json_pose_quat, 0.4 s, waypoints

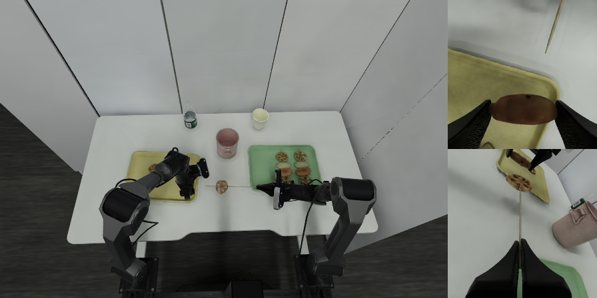R 294 -135 67, 31 86 -39, 80 -2 60, 1. L 309 150 57, 3 -4 -100, -98 -18 -2, 72. Camera -96 30 1034, 50 -2 -86, -2 -100 2
{"right": {"position": [0.294, -0.135, 0.067], "rotation": [0.140, -0.475, -0.687, -0.532], "gripper": 0.001}, "left": {"position": [0.309, 0.150, 0.057], "rotation": [0.005, 0.769, -0.639, 0.025], "gripper": 0.072}}

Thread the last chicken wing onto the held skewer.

{"right": {"position": [0.293, -0.136, 0.067], "gripper": 0.000}, "left": {"position": [0.309, 0.134, 0.059], "rotation": [0.010, 0.752, -0.658, 0.020], "gripper": 0.071}}
